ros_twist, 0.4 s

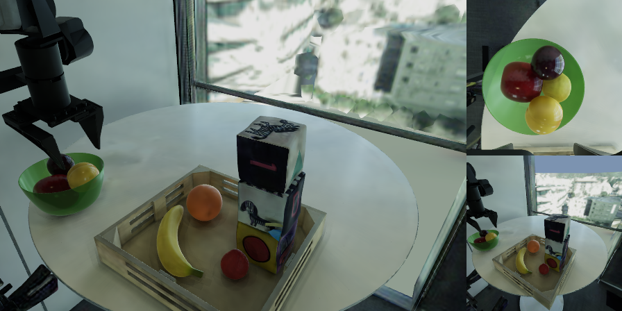R 415 107 142, 6 15 -99, 99 7 8, 74. Camera 152 -406 433, 73 48 -50, 56 -83 2

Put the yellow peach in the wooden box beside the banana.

twist: {linear: {x: 0.025, y: 0.034, z: -0.059}, angular: {x: 0.02, y: -0.08, z: 0.02}}
gripper: {position: 0.074}
